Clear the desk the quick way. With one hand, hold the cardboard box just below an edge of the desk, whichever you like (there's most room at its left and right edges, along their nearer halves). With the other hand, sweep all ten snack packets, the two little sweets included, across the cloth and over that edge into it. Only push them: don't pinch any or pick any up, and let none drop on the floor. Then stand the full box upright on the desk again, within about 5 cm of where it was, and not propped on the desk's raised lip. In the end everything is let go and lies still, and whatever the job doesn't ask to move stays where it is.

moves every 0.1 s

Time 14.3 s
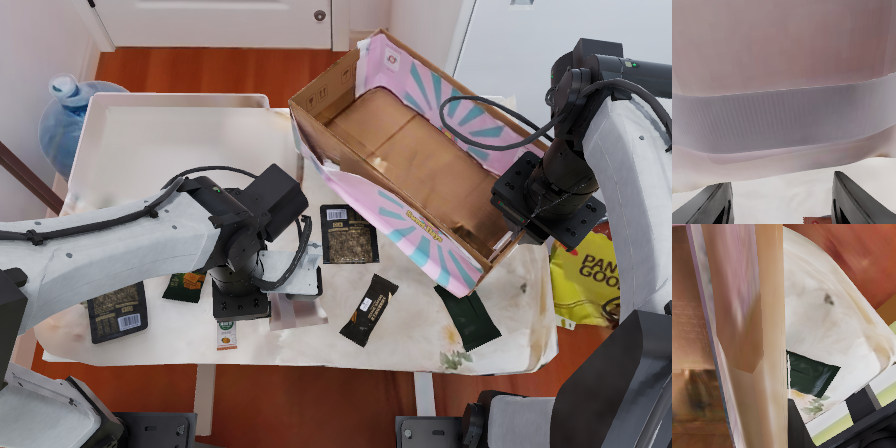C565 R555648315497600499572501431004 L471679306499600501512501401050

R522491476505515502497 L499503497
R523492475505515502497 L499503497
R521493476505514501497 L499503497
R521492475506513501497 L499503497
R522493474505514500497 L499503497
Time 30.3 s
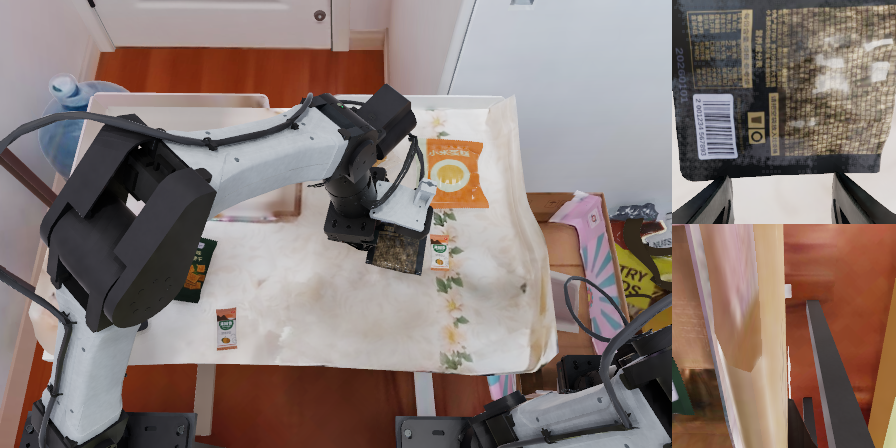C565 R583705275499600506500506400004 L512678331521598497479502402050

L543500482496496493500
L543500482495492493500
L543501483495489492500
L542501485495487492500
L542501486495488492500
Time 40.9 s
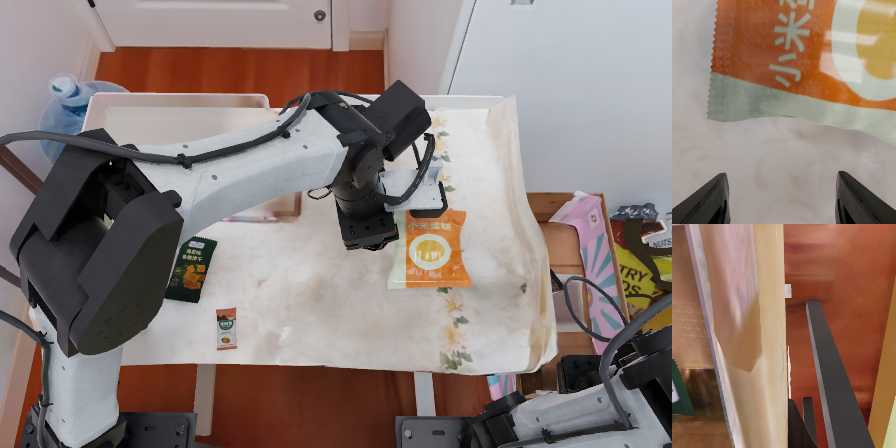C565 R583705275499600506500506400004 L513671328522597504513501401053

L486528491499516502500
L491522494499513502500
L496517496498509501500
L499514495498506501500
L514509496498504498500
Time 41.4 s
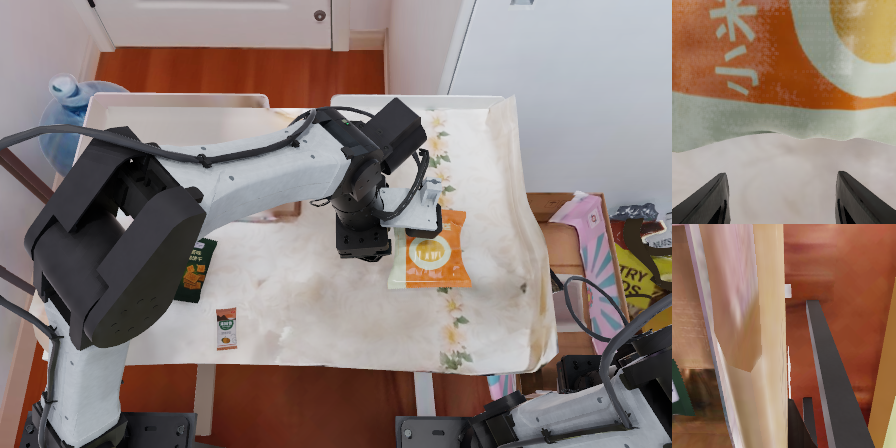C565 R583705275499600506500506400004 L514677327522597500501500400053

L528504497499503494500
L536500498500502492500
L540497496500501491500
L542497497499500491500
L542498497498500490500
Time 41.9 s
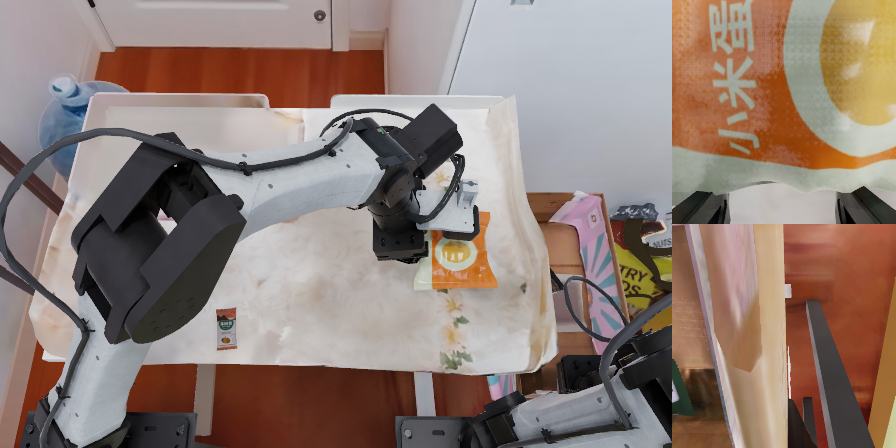C565 R583705275499600506500506400004 L528678327531595500497501400053

L543499497498500490500
L542499496498499490500
L543499496498499490500
L542498495498499491500
L543499496498499491500
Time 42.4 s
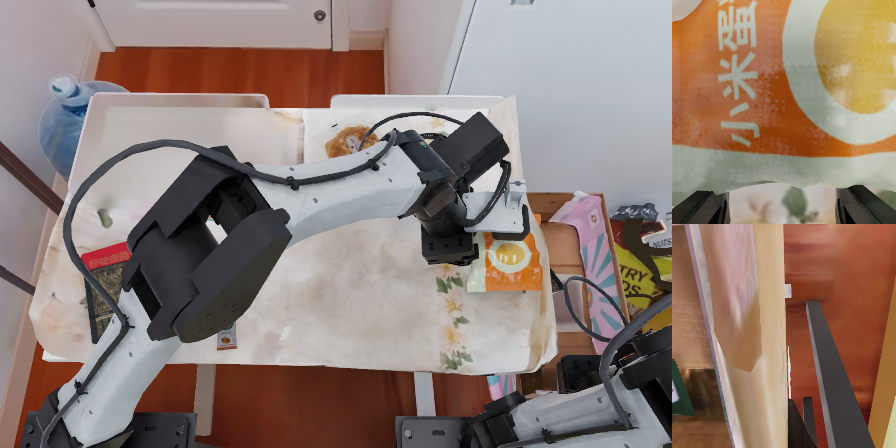C565 R583705275499600506500506400004 L548678326546589500497501400053

L542498497498499490500
L541499497498500490500
L536499497498500492500
L531499497498500493500
L526499498498499494500
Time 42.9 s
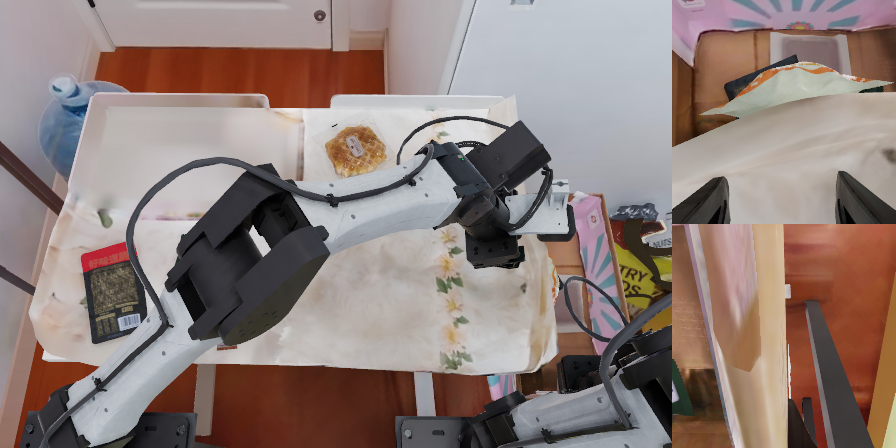C565 R583705275499600505500505400004 L564678325556583498497501400053

L519499499499499495500
L515499500499499496500
L513500500
L512500500499500497500
L510501499
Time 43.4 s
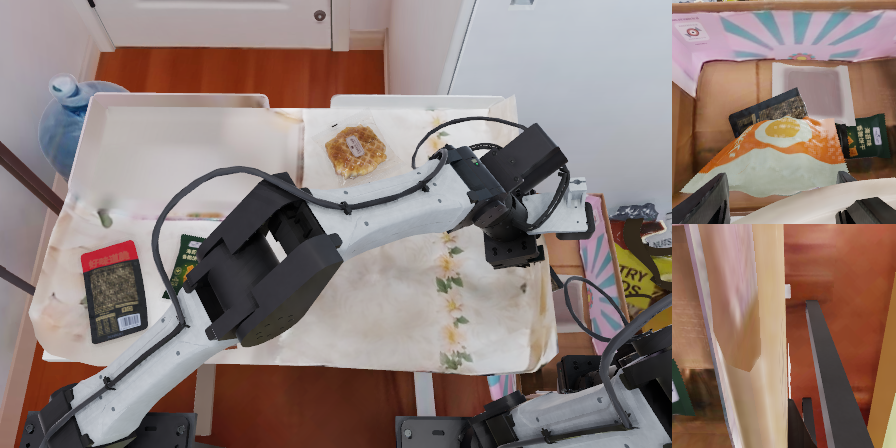C565 R583705275499600505500505400004 L571677325560580498497500400053

L509501499
L509501499500500498500
L508501499
L505502499
L503502499
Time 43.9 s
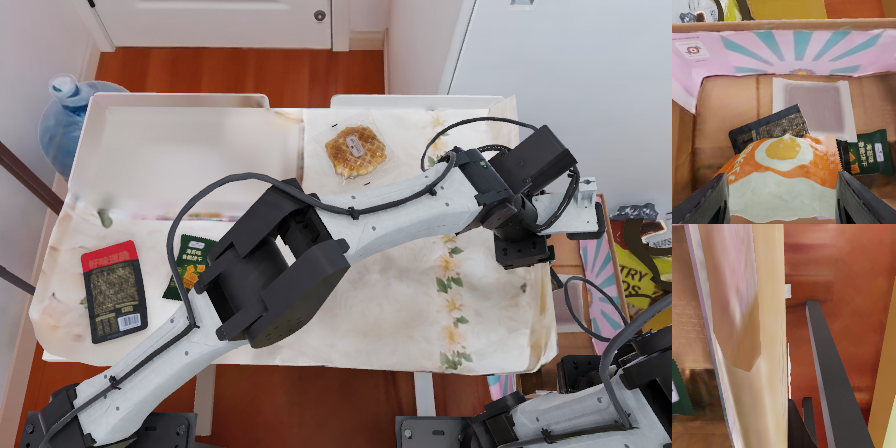C565 R583705275499600505500505400004 L574677325562578498497500400053

L500502499
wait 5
L488484501
L476466503
L467460507
L464451514502501498500
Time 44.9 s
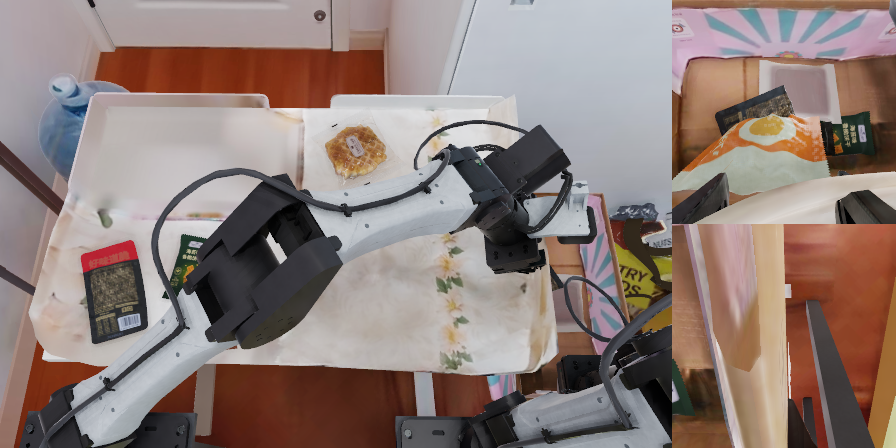C565 R583705275499600506500506400004 L570677323559581495497497400053

L459457524503501497500
L455472527503501499500
L453484524502502501500
L452489521502503502500
L453486520503504501500
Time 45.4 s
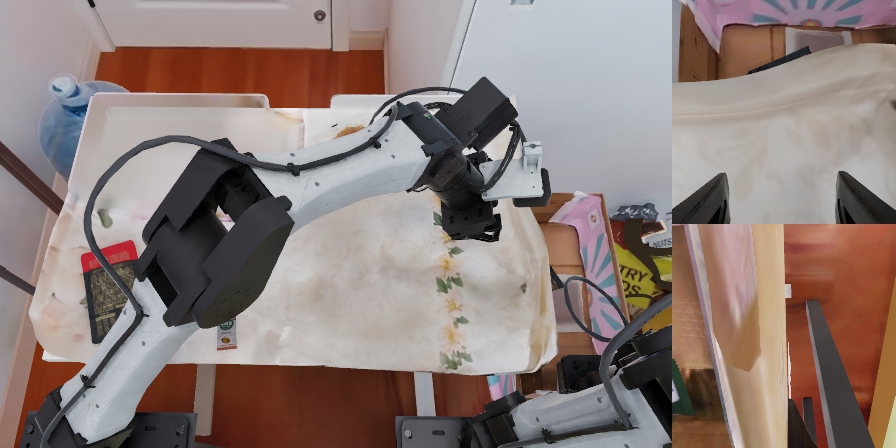C565 R583705275499600506500506400004 L553671333557582495497496400053

L455482521504504500500
L455479522504504499500
L455480522504504500500
L456481521503504500500
L457482521504504500500
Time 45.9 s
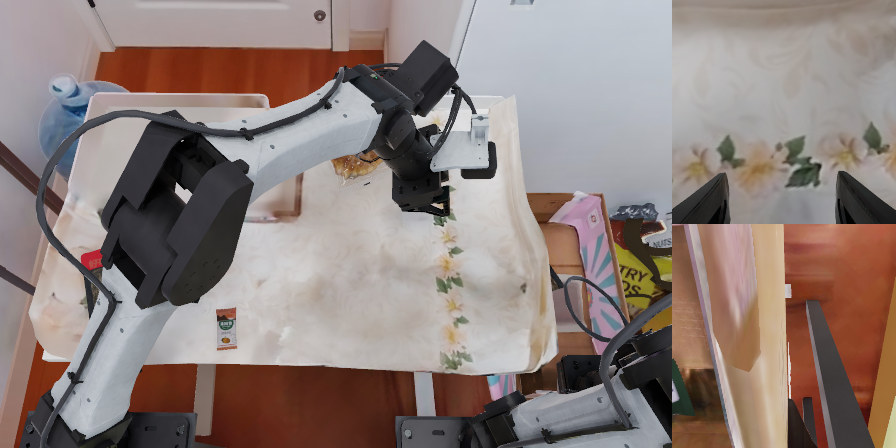C565 R583705275499600506500506400004 L537669342554584494495496400053

L457482522504505500500
L458482522504505500500
L458482524505505499500
L460481526506504498500
L461481526507504498500
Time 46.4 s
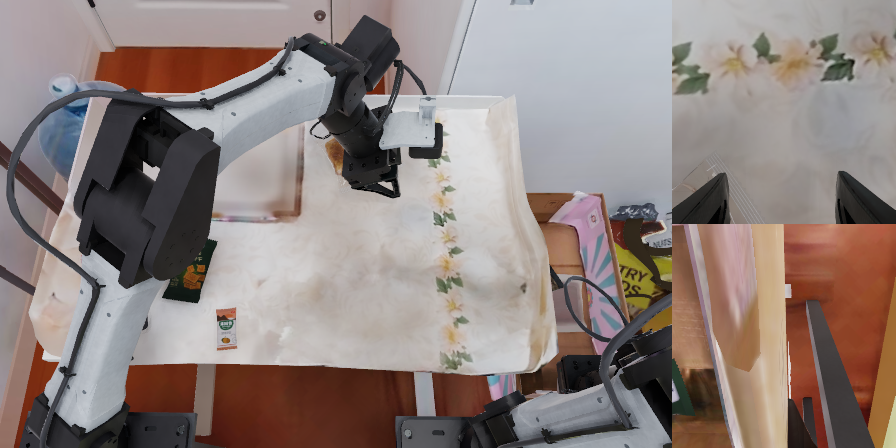C565 R583705275499600506500506400004 L522670349550586491493494400053

L461481526507504498500
L460483525506505498500
L460484525506505498500
L459486526506505499500
L459490525505505500500
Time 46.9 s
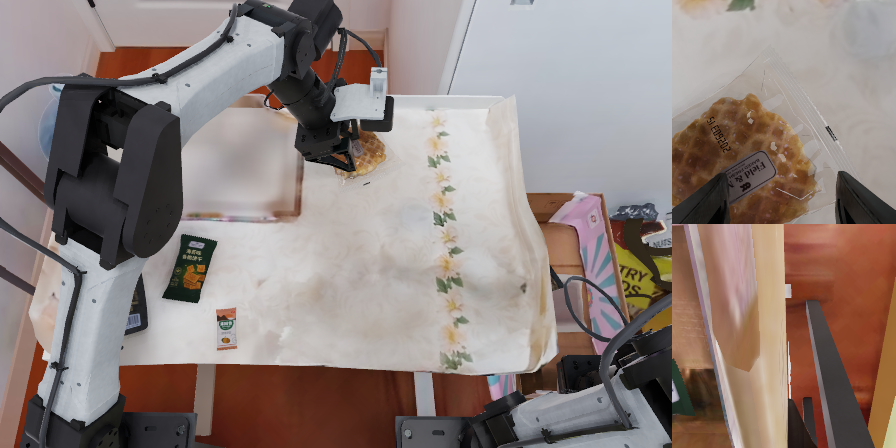C565 R583705275499600506500506400004 L507668358549587492491496400053

L460494525504505500500
L459501524503504501500
L458505523502504502500
L466514520503505503500
L475522519504505503500
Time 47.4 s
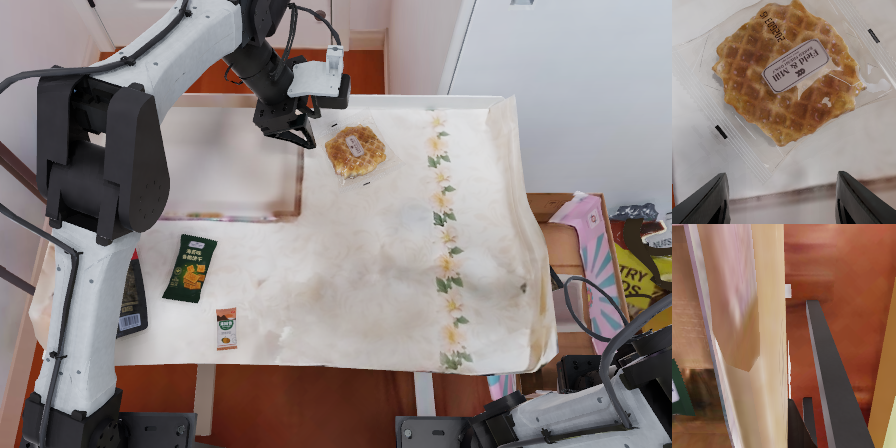C565 R583705275499600506500506400004 L491668368547588492488498401053

L487532510503505505500
L494537505502504506500
L505524500502504504500
L513512493500505503500
L525504486500507502500
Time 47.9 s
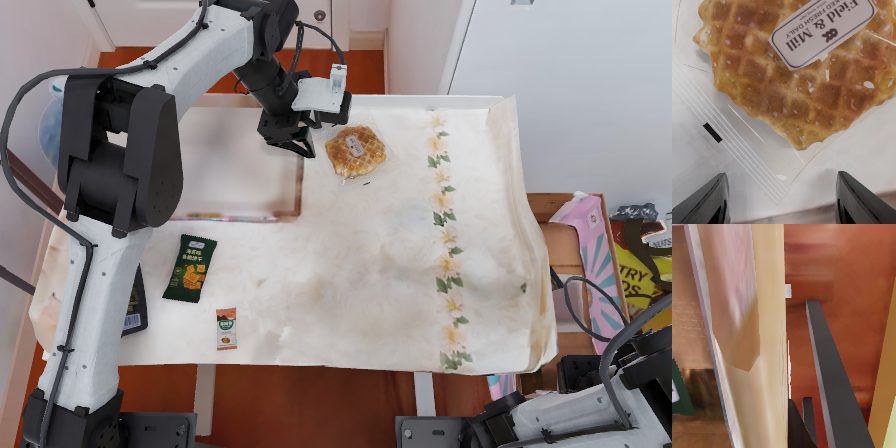C565 R583705275499600506500506400004 L493677369543590491483499401053

L533500485501507502500
L534497483501505501500
L533495481
L532496479
L532496478
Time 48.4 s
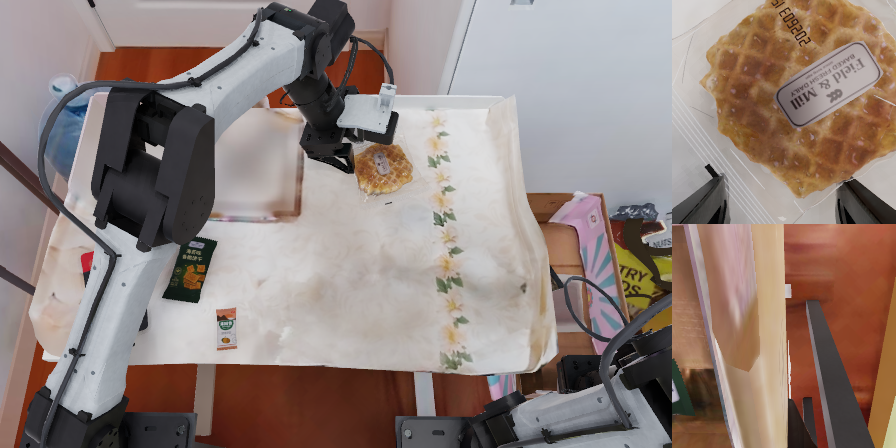C565 R583705275499600506500506400004 L509677362542590489476500403053

L531495476499499501500
L528495477
L527495482
L522496485
L517497486
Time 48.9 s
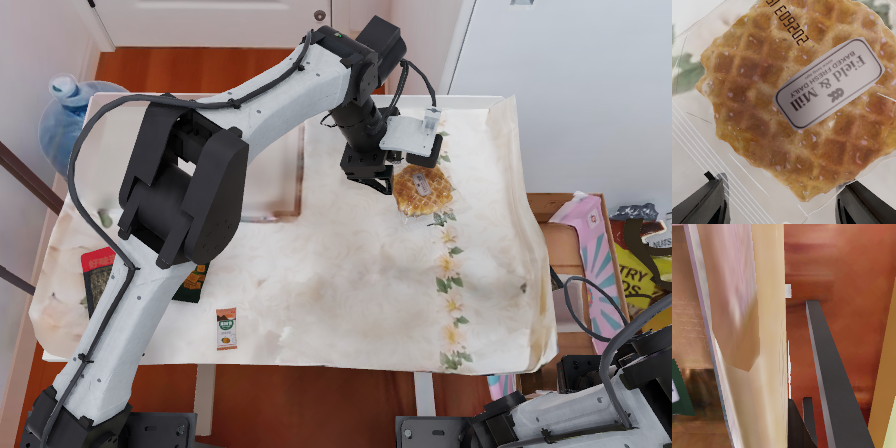C565 R583705275499600506500506400004 L523678354542590488475499403053

L515496487
L514495487500498501500
L519498485500498499500
L524501483
L519502482499498499500
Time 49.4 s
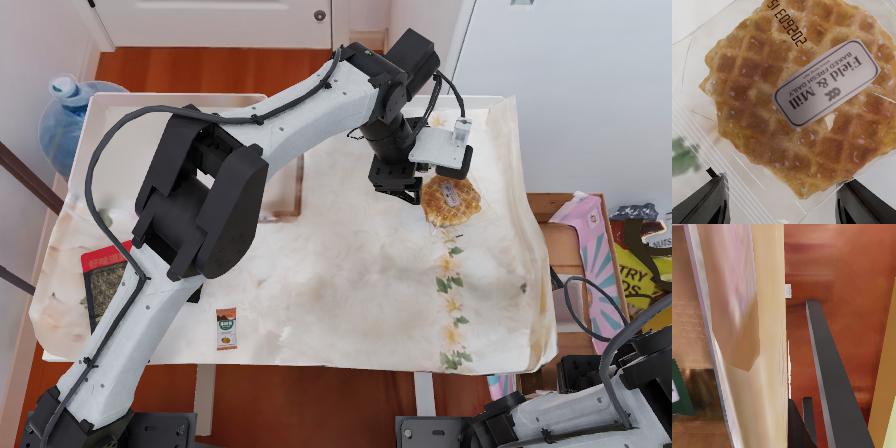C565 R583705275499600506500506400004 L533677349545589490475501403053

L512503480497498500500
L510501483497497500500
L511497484498497499500
L521496482498498498500
L529497479498498497500
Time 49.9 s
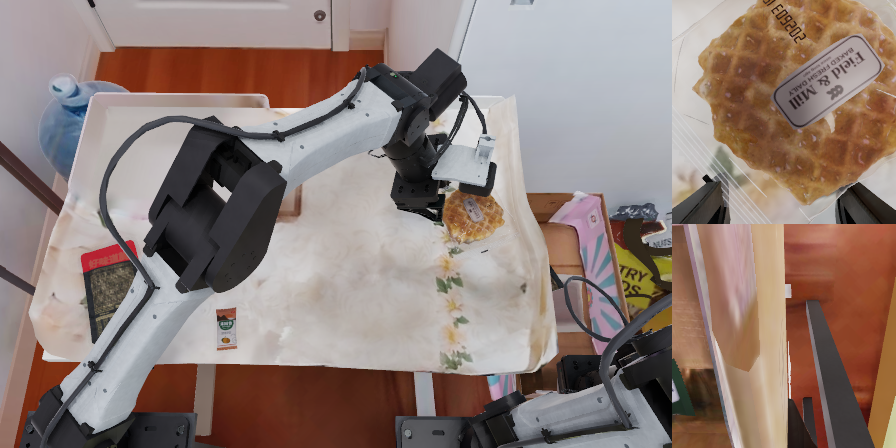C565 R583705275499600506500506400004 L539678343546588489477500403053

L536497478498498496500
L539497478498497495500
L537499478498497495500
L531500481497496495500
L527500484497496495500
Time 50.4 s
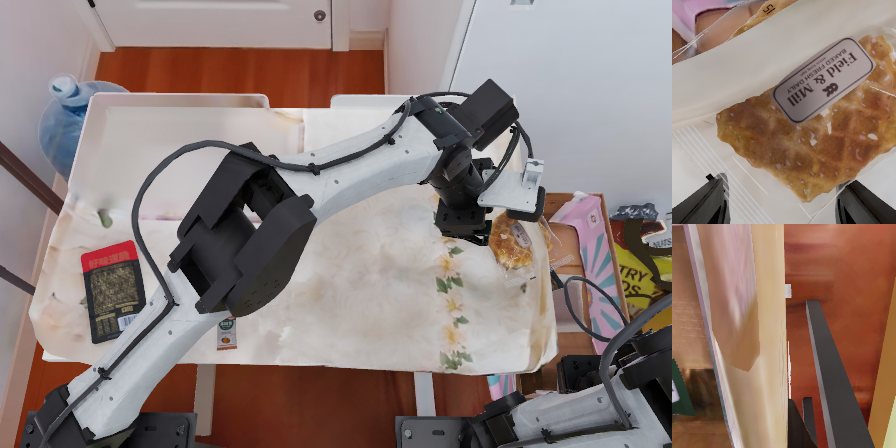C565 R583705275499600506500506400004 L556678333552585489478501403053

L521502486497496496500
L518504487497496496500
L519503487497496496500
L518505486497496497500
L512508489496496499500
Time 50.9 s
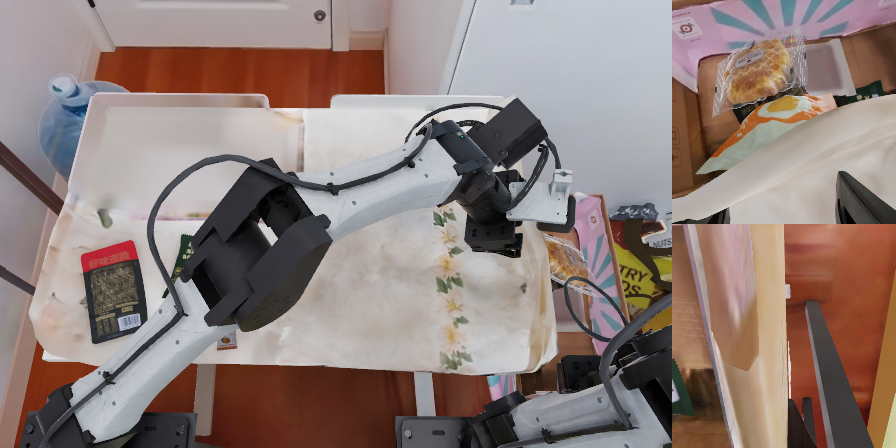C565 R583705275499600505500505400004 L566677328559580490481502402053

L510507491497496499500
L510503496498496498500
L510500497499497498500
L509501497499498498500
L509500498
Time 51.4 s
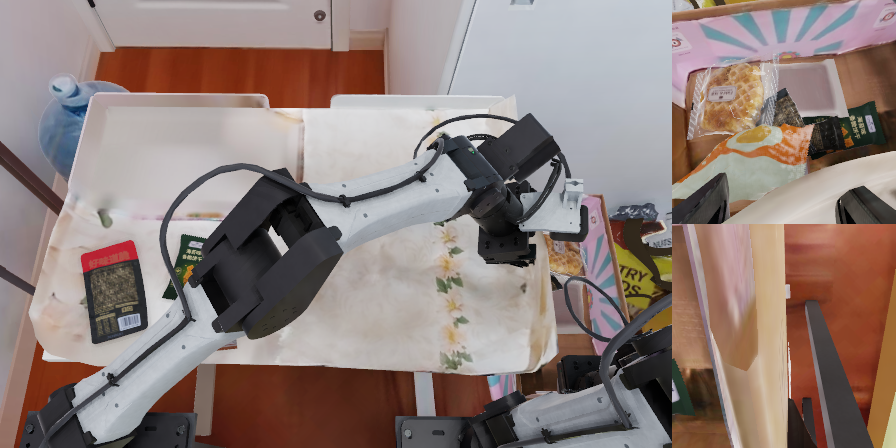C565 R583705275499600505500505400004 L570678325561579490484500401053

L509498499500498498500
L508497500500498498500
L508498500500498498500
L507499500
L505499501
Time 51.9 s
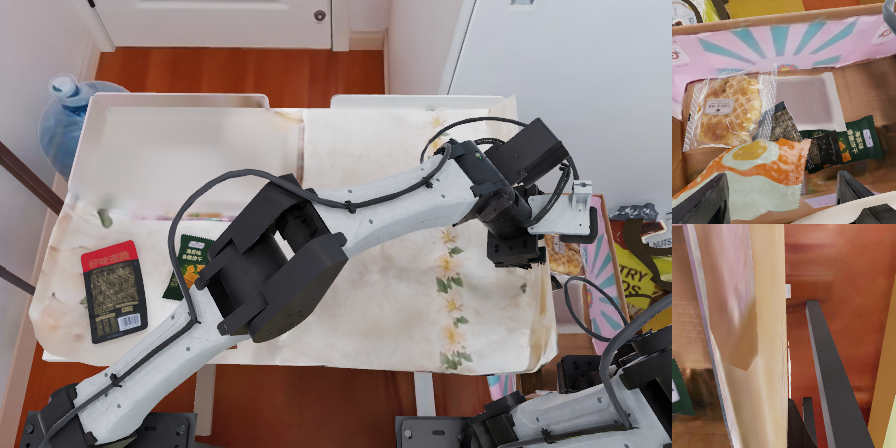C565 R583705275499600505500505400004 L573678324562578490486499401053

L503499501
L501499502
L500499502
L500499502
L500499502
L500500503
L500499502
L500500502
L500500502
L500500502
L500500502
L500500502
L492489505501499499511
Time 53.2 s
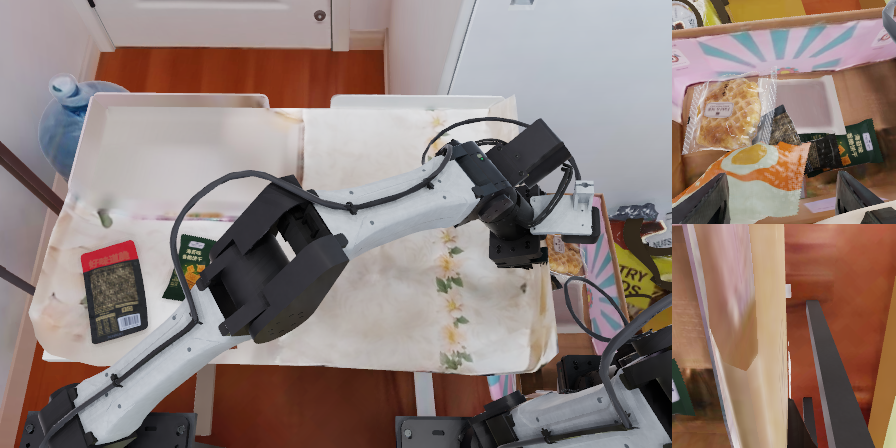C565 R583705275499600505500505400004 L573677324563577490486499401053

L485478507501499499511
L475468506500499500506
L470454506
L462452509503499499500
L455462508503499500500
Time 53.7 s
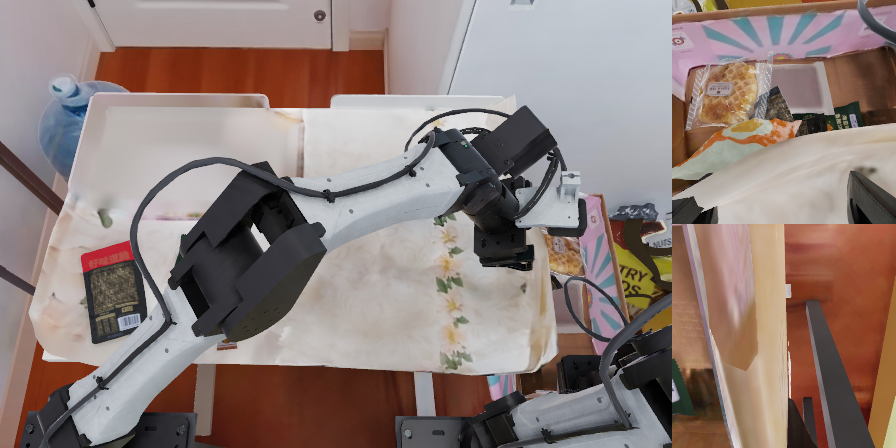C565 R583705275499600505500505400004 L565671324561579490488497401064

L451476504502499503500
L449487502502500504500
L449490501503500504500
L449488501504500504500
L450485502504499503500
